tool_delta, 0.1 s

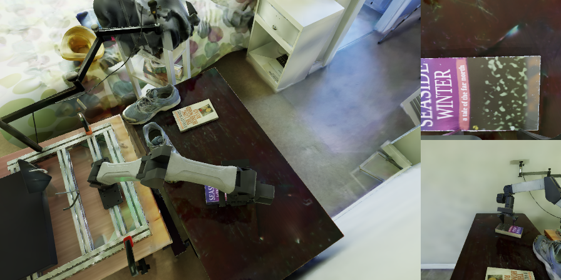R 91 900 192, -2 97 25, 100 0 9, 73. Camera 932, 0 90 44, 100 0 0

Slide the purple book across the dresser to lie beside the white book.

R555502513505506484501
